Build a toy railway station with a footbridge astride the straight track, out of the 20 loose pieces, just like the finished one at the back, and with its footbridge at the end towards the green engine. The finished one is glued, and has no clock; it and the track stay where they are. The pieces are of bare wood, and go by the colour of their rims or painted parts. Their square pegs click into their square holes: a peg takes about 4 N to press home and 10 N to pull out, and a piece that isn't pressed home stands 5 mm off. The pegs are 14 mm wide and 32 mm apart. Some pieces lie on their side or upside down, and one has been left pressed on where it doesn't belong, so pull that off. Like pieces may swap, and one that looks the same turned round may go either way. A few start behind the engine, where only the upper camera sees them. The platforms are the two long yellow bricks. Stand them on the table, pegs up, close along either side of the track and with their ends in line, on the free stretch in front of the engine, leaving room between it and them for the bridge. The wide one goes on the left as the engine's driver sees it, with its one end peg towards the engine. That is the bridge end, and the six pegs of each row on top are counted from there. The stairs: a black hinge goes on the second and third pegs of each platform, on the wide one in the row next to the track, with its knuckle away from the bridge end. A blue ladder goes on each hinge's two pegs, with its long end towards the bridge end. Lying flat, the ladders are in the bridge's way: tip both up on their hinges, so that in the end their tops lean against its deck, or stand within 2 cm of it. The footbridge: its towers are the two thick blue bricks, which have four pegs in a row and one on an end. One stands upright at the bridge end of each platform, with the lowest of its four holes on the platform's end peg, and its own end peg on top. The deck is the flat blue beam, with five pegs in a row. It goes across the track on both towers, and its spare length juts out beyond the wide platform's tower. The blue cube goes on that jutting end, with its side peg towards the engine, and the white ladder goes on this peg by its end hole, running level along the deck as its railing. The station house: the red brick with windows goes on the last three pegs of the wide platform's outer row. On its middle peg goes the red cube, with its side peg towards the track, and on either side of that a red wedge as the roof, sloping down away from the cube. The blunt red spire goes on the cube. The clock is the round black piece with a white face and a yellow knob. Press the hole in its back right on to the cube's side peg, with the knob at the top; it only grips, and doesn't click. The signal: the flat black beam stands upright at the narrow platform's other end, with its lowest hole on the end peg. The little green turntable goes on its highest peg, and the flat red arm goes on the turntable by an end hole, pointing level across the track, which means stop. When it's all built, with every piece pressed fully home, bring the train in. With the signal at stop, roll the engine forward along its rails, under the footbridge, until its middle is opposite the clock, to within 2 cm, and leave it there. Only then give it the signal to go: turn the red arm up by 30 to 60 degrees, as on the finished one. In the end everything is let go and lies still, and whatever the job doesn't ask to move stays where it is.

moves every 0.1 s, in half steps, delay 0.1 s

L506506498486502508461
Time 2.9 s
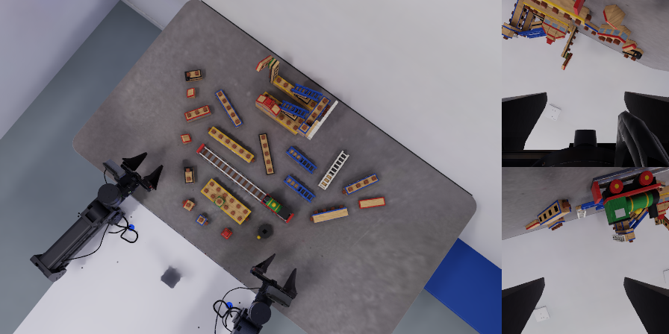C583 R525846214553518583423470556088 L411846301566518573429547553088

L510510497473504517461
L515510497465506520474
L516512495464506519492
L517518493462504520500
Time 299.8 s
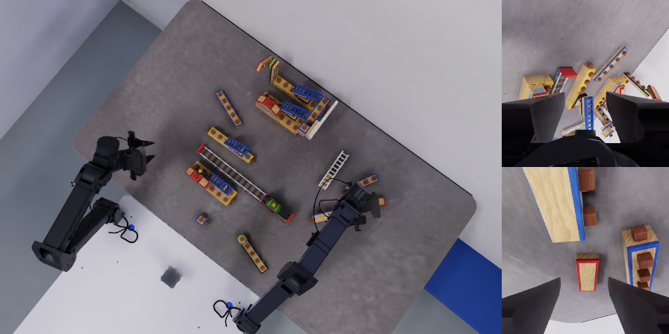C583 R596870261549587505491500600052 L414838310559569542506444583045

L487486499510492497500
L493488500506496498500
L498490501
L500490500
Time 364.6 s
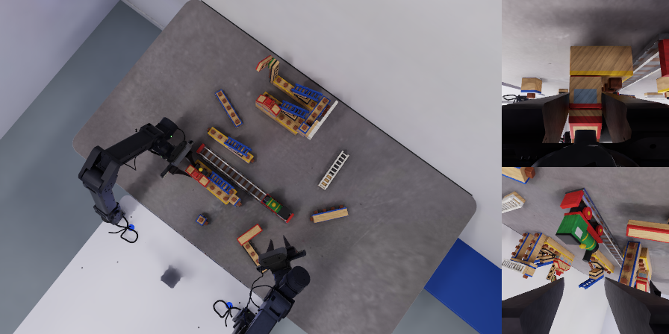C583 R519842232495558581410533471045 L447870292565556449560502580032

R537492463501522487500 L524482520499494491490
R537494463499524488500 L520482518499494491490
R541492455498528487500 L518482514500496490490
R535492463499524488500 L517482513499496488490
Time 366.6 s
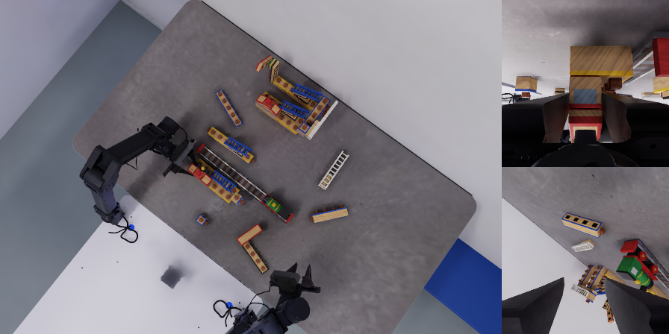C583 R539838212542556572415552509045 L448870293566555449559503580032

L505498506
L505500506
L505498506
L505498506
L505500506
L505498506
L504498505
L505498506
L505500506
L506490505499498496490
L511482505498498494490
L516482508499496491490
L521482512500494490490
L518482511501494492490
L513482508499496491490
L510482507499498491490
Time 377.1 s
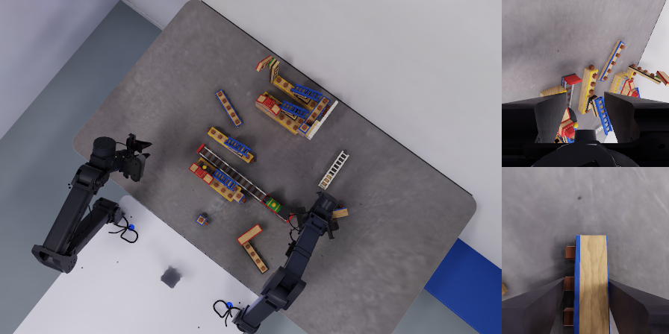C583 R573881254548587514521504402043 L412836309557570543528434570040

hold
hold
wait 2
R502480499504504499490
R502460499507506500490
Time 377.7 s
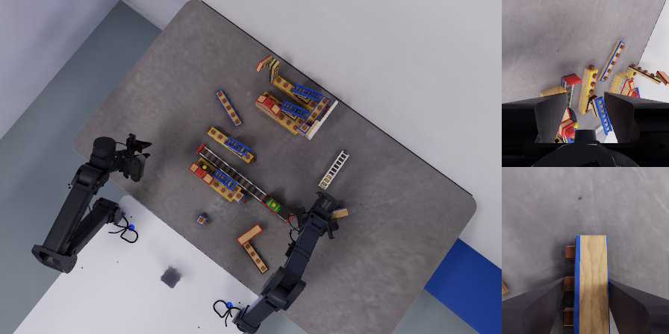C583 R573880254548587514521504402043 L412836309557570543528434570040

R503458500518516501490
R504466505527524503490
R504478505532530504490
R504484505534530505490
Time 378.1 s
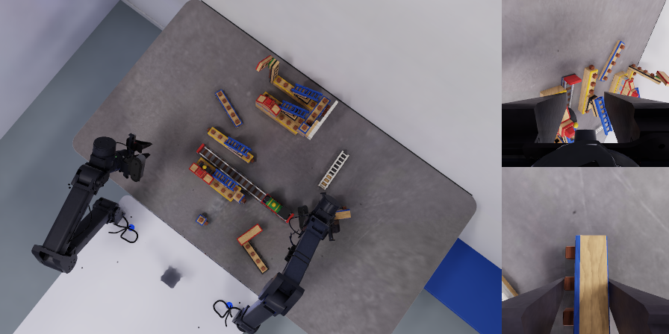C583 R574875253550585518511514402043 L412836309557570543528434570040

R505482506535530504490
R506480508535532504490
R507480510536532506490
R507482510537530507490
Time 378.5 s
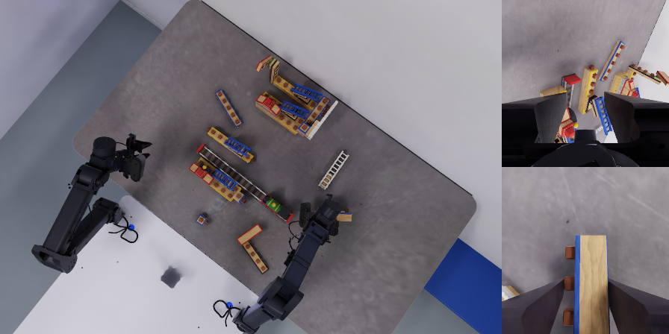C583 R575873253552582524492532406043 L412836309557570543528434570040

R506482508537530507490
R504480509537530507490
R503478510539528506490
R504478512539528506490
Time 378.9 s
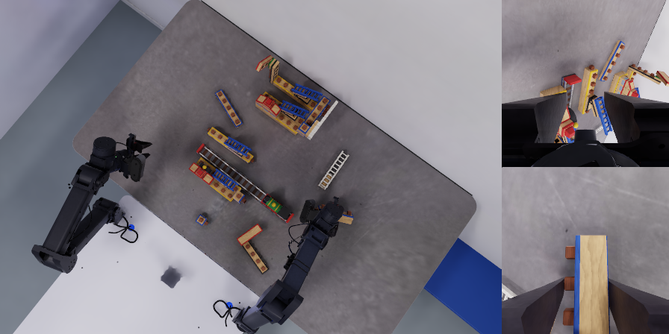C583 R576871253554579530474549417043 L412836309557570543528434570040

R504480512539528509490
R501480512539528509490
R500480510540528511490
R499478513540528511490
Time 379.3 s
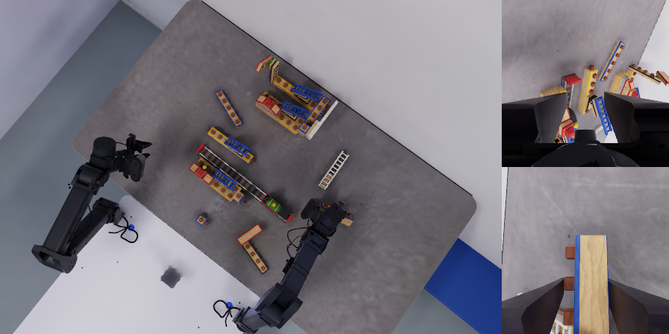C583 R577869254556575536459563434043 L412836309557570543528434570040

R498478514540528511490
R497478512540528511490
R494480512541526512490
R493480515541526512490
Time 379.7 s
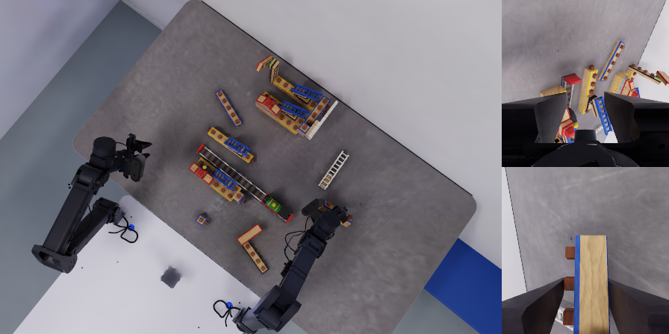C583 R577868254558571540445571456043 L412836309557570543528434570040

R492480516541526512490
R491478514541526512490
R489478515542526514490
R489478515542524514490
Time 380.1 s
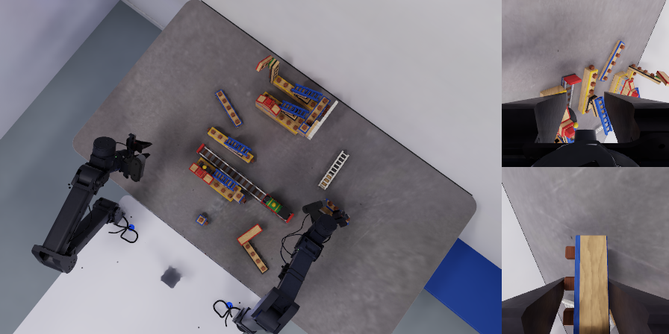C583 R575867254560566545434573481043 L412836309557570543528434570040

R489480515541524515490
R489482515542524517490
R488482514542524517490
R488482514542524517490
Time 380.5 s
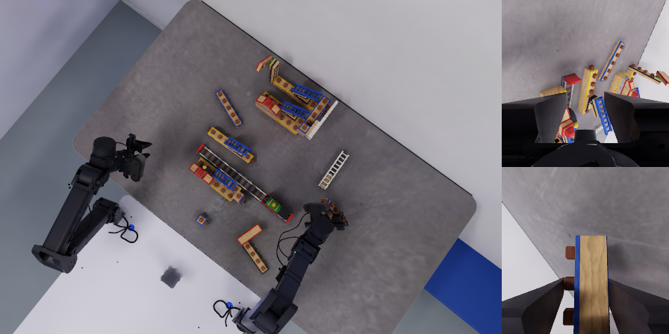C583 R573866255562562548427568506043 L412836309557570543528434570040

R488482514540522518490
R489482513540522518490
R489484513540522518490
R489484513541522519490
